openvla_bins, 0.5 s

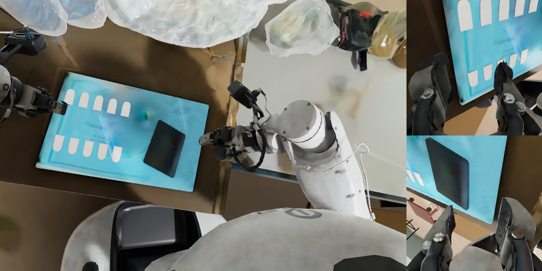R 15 21 832, -75 12 65, 65 32 69, 49. L -318 -60 750, 24 15 96, 95 16 -26, 49. Camera 852, 29 -19 -94

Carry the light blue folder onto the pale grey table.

121 133 136 123 126 129 102 126 132 138 125 129 128 102
